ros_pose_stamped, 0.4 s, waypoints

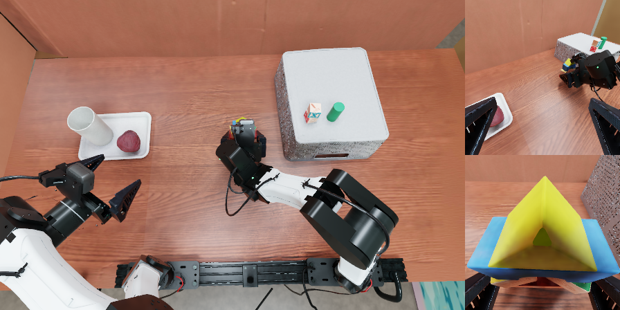R 396 16 67, 87 -1 -50, 0 -100 2, 85. L 220 292 281, 79 -53 -31, -56 -83 -1, 100. Camera 68 37 784, 35 2 -94, -2 -100 -3
right_pose: {position: {x: 0.3965, y: 0.0155, z: 0.0665}, orientation: {x: 0.865, y: 0.003, z: 0.502, w: 0.008}}
right_gripper: {position: 0.0854}
left_pose: {position: {x: 0.2200, y: 0.2916, z: 0.2813}, orientation: {x: 0.772, y: -0.242, z: 0.563, w: 0.170}}
left_gripper: {position: 0.0998}

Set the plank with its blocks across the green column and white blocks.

right_pose: {position: {x: 0.3979, y: 0.0174, z: 0.0912}, orientation: {x: 0.862, y: 0.001, z: 0.507, w: 0.001}}
right_gripper: {position: 0.0811}
left_pose: {position: {x: 0.2199, y: 0.2913, z: 0.2813}, orientation: {x: 0.772, y: -0.241, z: 0.563, w: 0.171}}
left_gripper: {position: 0.1004}
